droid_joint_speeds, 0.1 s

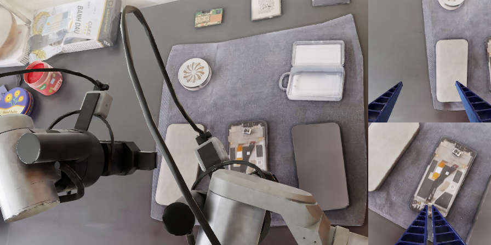R joints -27 -34 61 -120 -13 80 -44, 271 -49 21, 37 21 -90, 49 -87 0, 9. L joints -33 48 -48 -126 31 90 26, 325 150 86, 36 -3 -93, -9 -100 0, 97. Camera 134 -217 709, 35 37 -86, 7 -93 -37

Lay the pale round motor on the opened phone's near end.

[0.01, -0.03, 0.01, -0.03, -0.02, -0.02, -0.06, 0.79, 0.00, 0.00, 0.00, 0.00, 0.00, 0.00, 0.00, 0.05]
